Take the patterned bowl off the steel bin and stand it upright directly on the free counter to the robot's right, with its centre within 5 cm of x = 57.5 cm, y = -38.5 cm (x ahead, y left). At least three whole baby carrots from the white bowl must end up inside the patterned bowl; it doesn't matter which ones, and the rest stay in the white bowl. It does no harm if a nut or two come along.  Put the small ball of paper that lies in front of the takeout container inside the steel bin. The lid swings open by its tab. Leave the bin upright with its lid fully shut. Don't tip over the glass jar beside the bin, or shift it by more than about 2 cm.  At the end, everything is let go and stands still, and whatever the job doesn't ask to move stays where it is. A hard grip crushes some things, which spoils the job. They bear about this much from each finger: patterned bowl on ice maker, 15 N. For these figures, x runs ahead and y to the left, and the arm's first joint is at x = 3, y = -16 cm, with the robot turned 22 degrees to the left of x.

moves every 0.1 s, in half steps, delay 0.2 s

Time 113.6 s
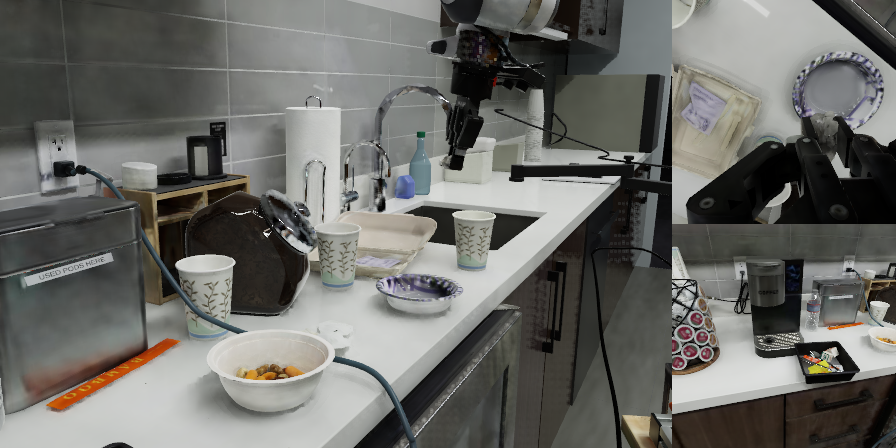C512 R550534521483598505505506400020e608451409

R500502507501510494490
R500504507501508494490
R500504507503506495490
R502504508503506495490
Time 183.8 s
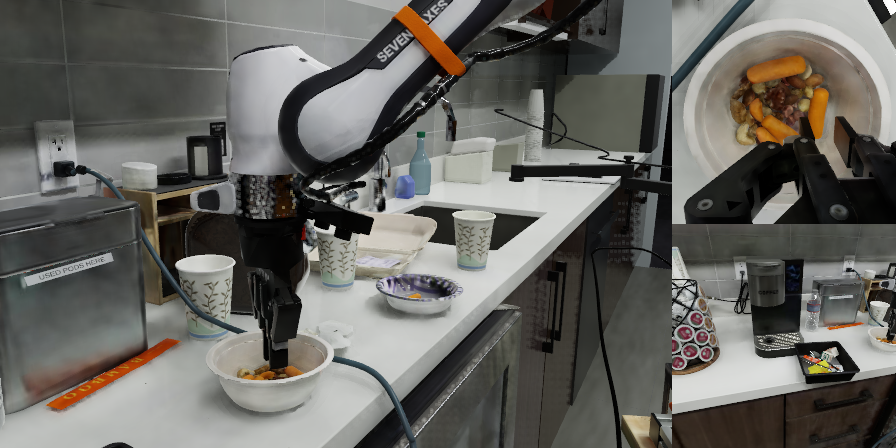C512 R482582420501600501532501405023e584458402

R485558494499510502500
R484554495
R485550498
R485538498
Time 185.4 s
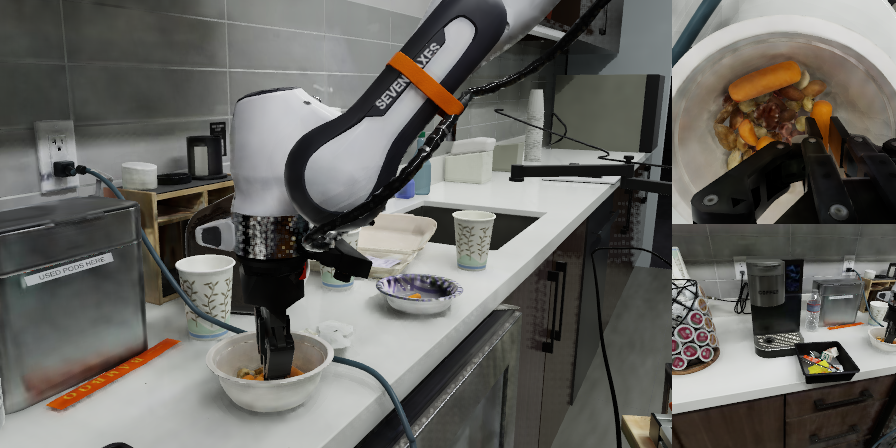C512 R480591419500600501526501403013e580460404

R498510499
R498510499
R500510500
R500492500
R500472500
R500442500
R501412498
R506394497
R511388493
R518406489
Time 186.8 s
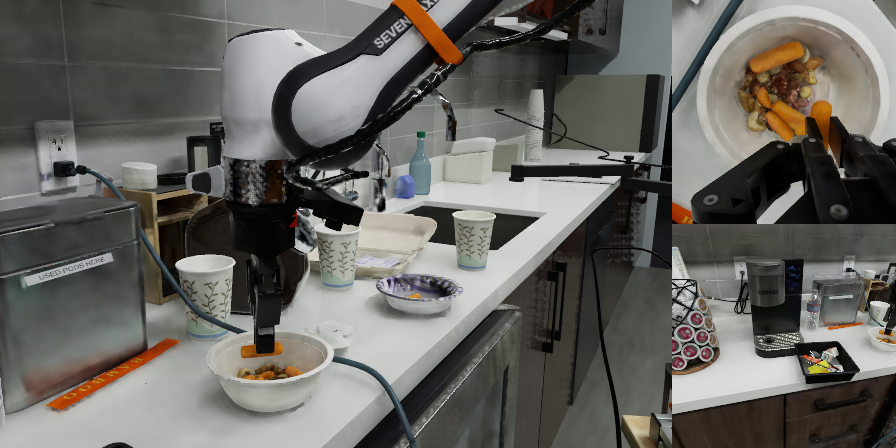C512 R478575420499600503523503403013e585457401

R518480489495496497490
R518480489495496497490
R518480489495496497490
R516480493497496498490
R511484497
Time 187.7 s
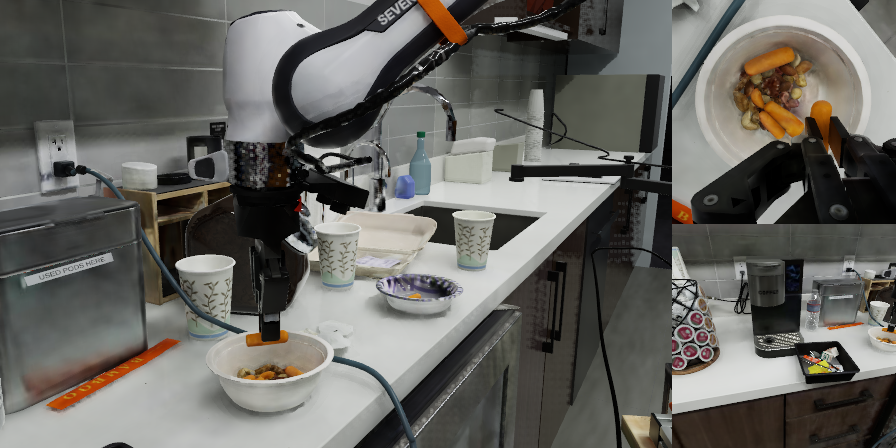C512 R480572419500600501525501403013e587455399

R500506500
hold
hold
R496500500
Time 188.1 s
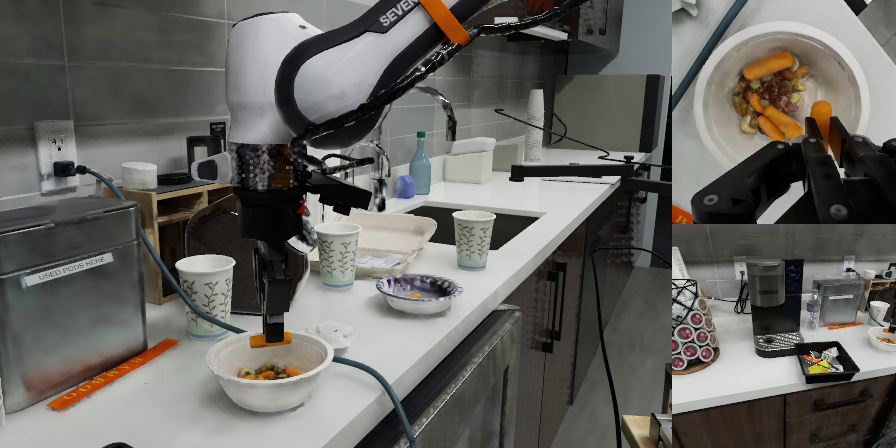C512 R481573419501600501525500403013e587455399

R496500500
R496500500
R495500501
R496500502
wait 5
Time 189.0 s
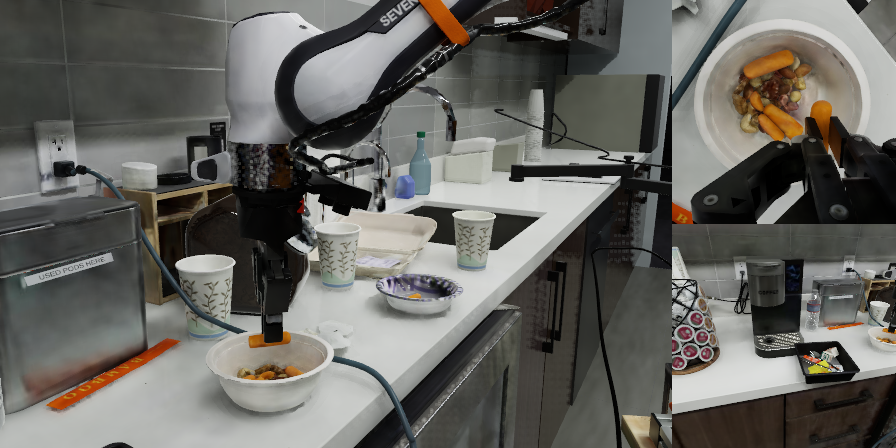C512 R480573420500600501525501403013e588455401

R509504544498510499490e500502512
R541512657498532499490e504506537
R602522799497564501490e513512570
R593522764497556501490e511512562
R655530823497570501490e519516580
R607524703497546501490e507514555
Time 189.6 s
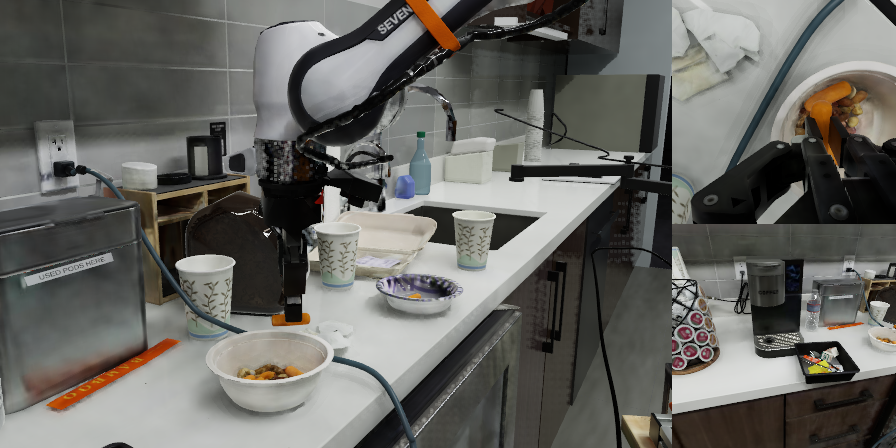C512 R492574451500600501503501400013e590456405

R663526742498560499490e517518567
R697524743498564499490e525520570
R652520685498550499490e516518556
R623518638498538499490e512516546
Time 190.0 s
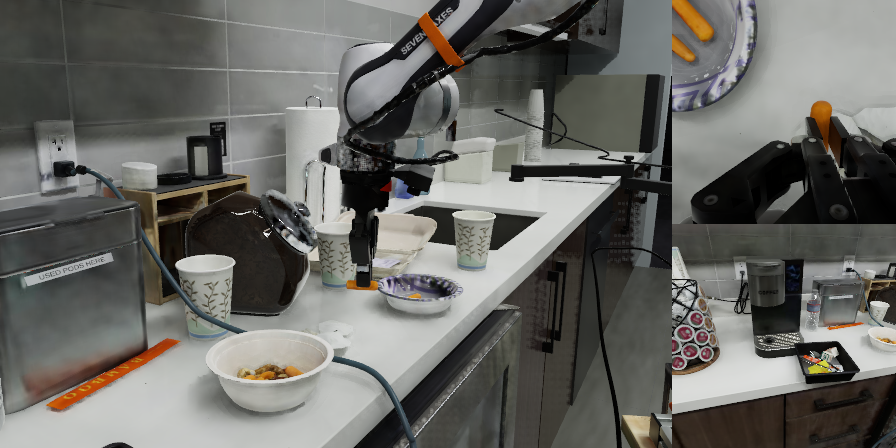C512 R518576490501600501471501404013e594457414

R546514564497518501490e497514529
R501510522499506502490
R481508505
R480508502
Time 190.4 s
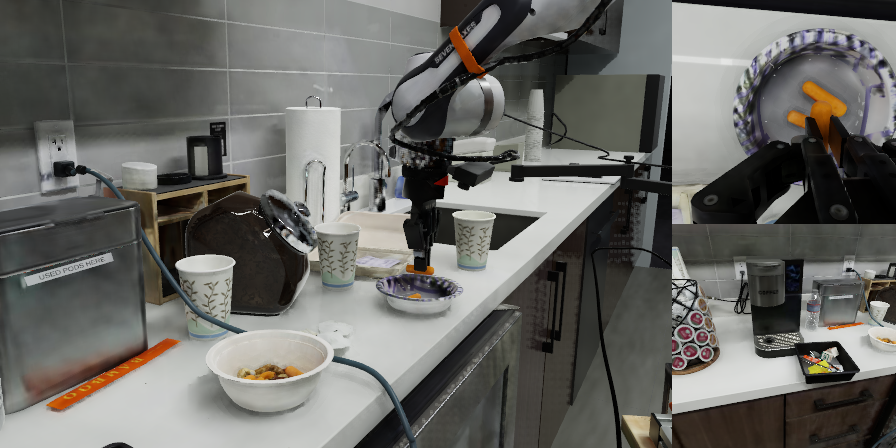C512 R536578507501600500455501411013e598458419

R483508502
R485508503
R489508503
R493506505
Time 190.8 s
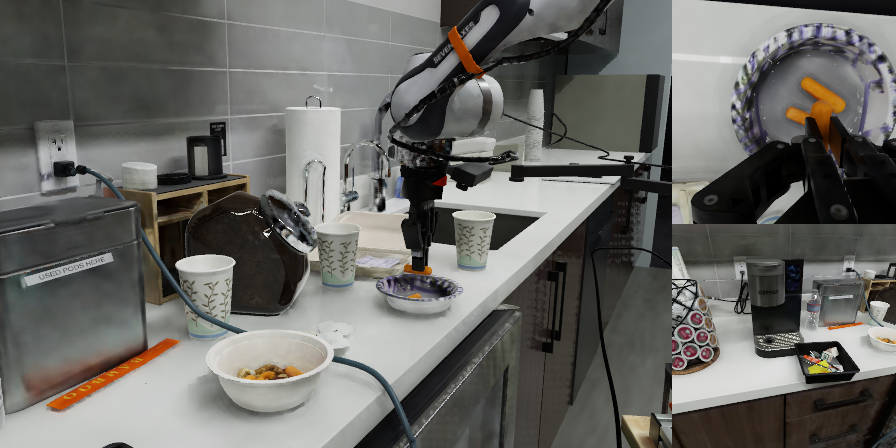C512 R535578507500600501456501410013e597458419

R497504505
R501502503
hold
hold
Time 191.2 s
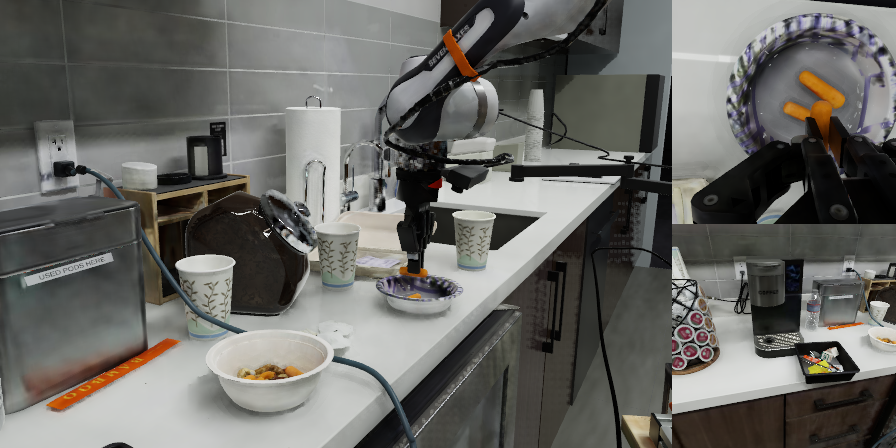C512 R533579507500600500456500410013e596459420

R502498497
R502498497
R502498497
R502498497
R502498497
R502498497
R502498497
R502498497
R504498498
R502498497
R502498497
R502498497
R502498497
R502498497
R502514497
R501530498
R501548498
R499560502
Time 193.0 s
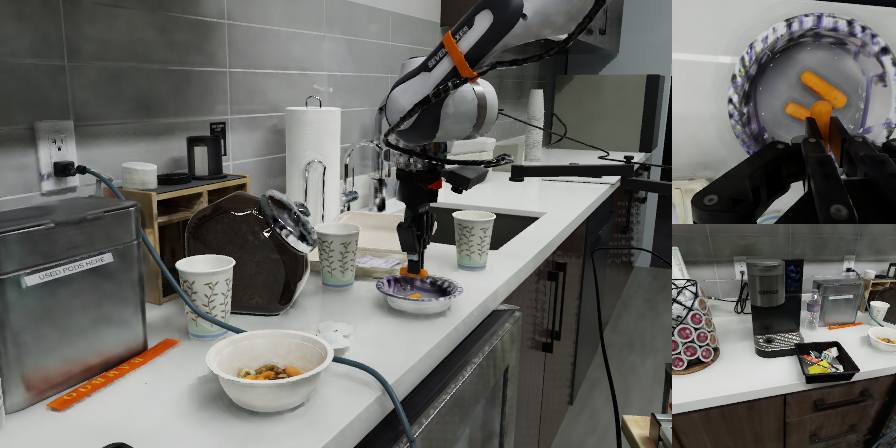C512 R534580507501600500456500410013e596459421

R496564507
R494562510
R493544512
R490530513
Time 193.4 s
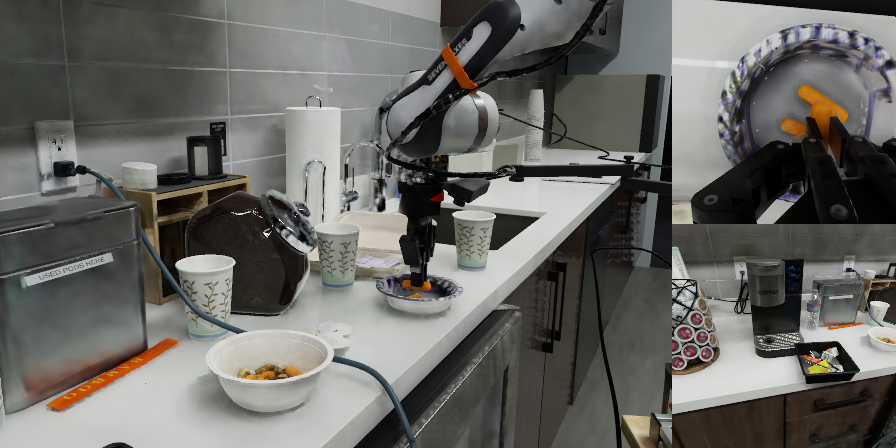C512 R535586506501600499456499410013e595460422

R490516513503500502519
R490512513503500502519
R490510513503500502518
R490510513503500502510
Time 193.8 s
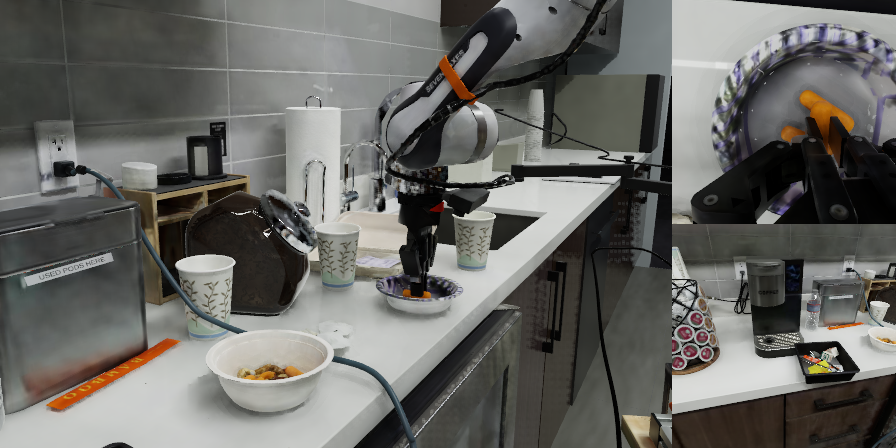C512 R535589506502600499456499410022e594461423

R493510512
R495510509
R496508507
R497504505
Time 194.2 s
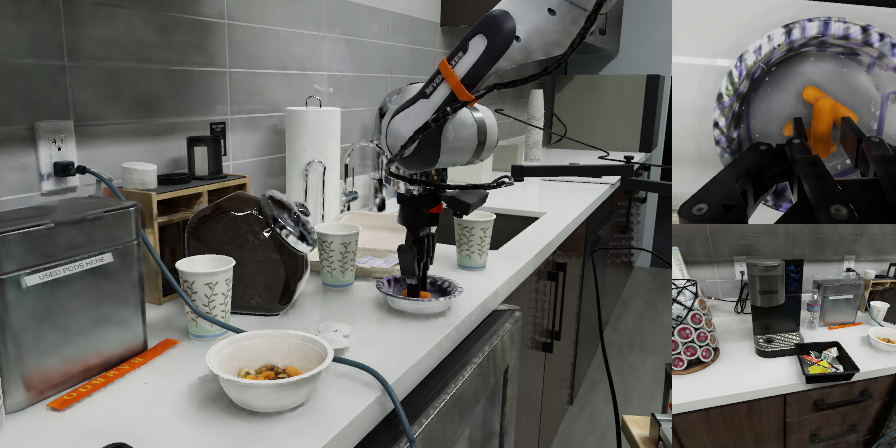C512 R534590507501600500456500410032e594462424

R498500503
hold
hold
R501472498
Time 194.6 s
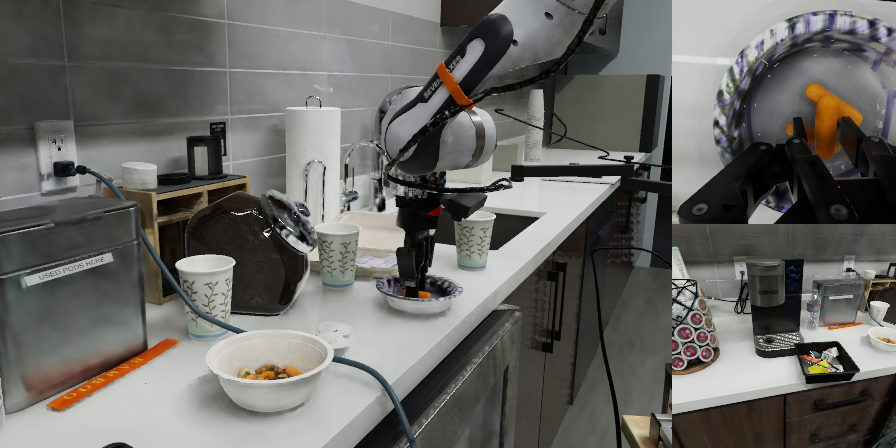C512 R534590507500600500456500410032e593462424

R501448498
R505406496
R508368491
R511356485
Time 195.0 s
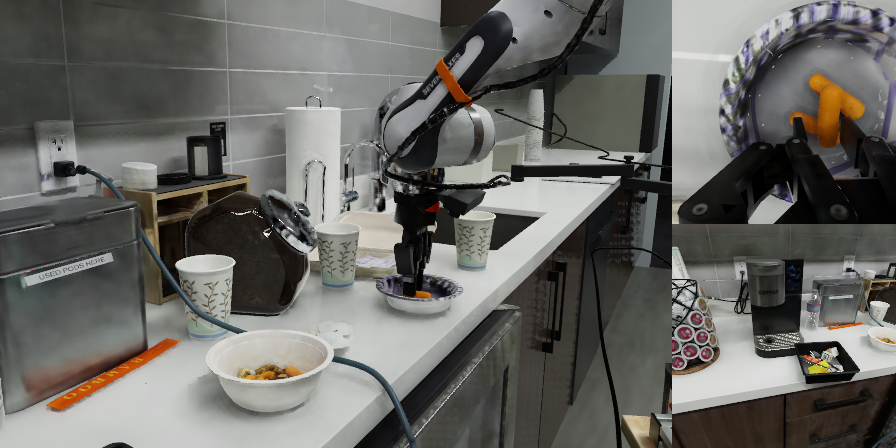C512 R532586509500600501456501410032e594461423

R514358483
R516396479
R516432479
R515468481
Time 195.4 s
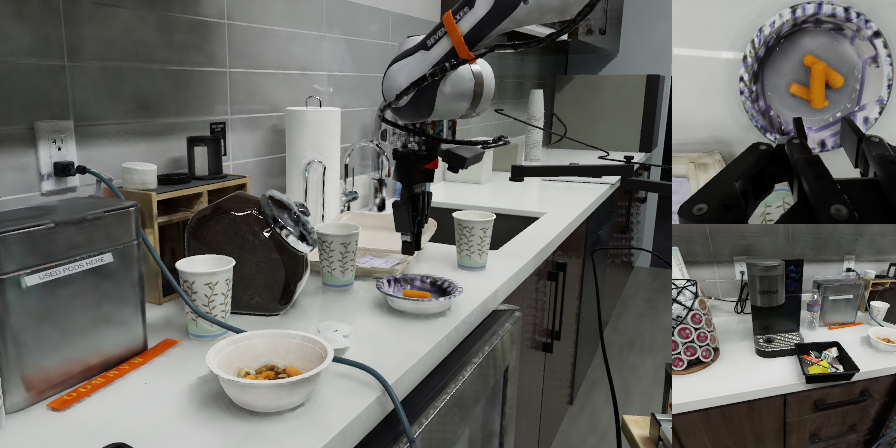C512 R532566510499600502456501410032e598457418

R513488485
R512494486
R512496486
R512494486
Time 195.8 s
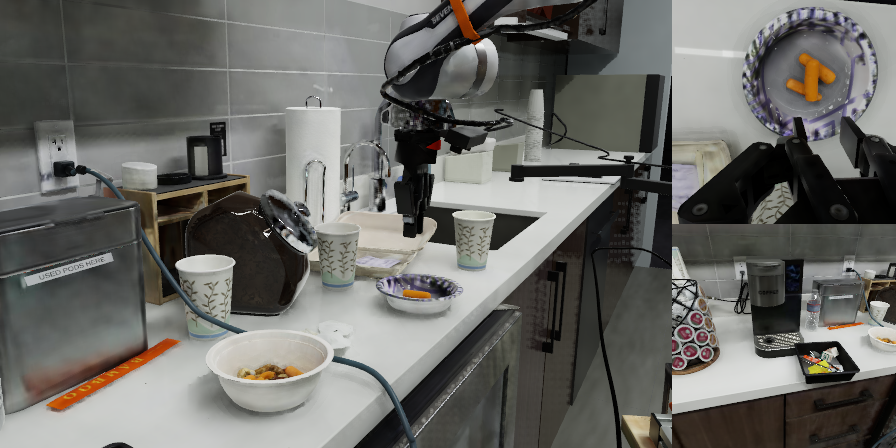C512 R532563509499600501456501410032e599456416

R511494488
R510494490
R507492492
R506492494
R504494498
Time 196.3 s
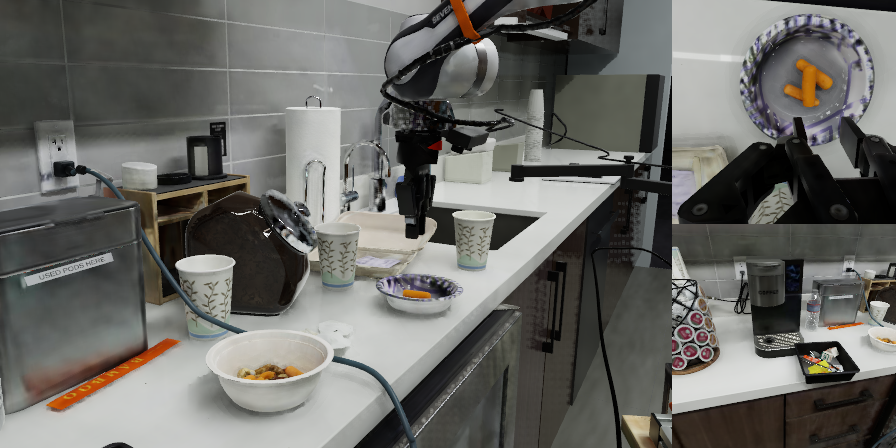C512 R533563508500600500456500410032e599456416

R504498498
hold
R503504499
R503504499
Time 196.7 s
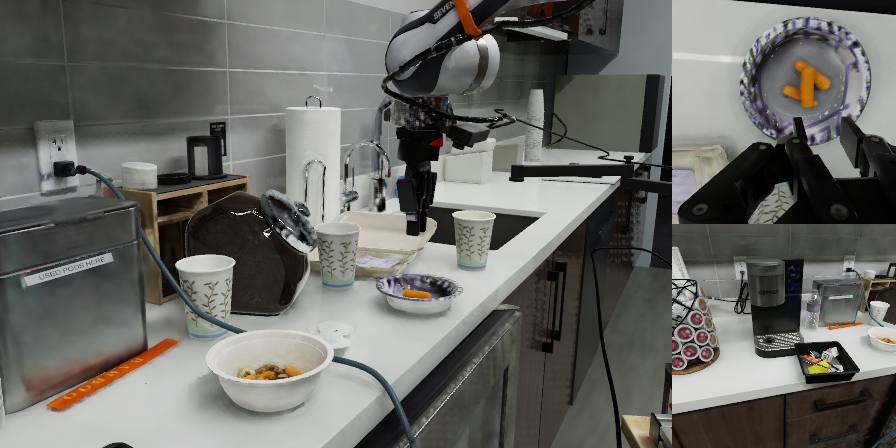C512 R533562508500600500456500410032e600455415

R503504499
hold
hold
hold
hold
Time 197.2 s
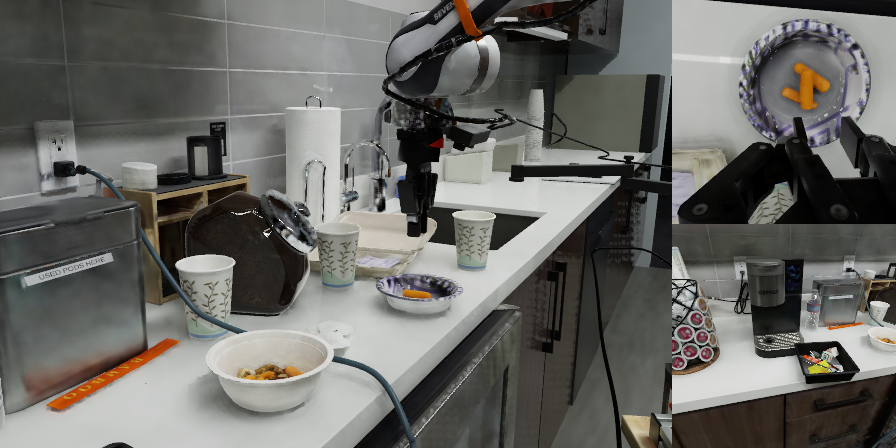C512 R534563507501600499456500410032e600455415

hold
hold
hold
hold
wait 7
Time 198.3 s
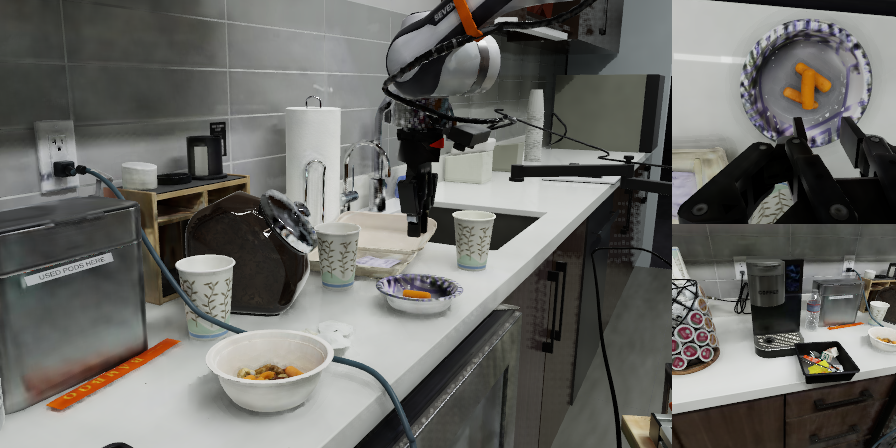C512 R534562507501600500456500410032e600455415

done
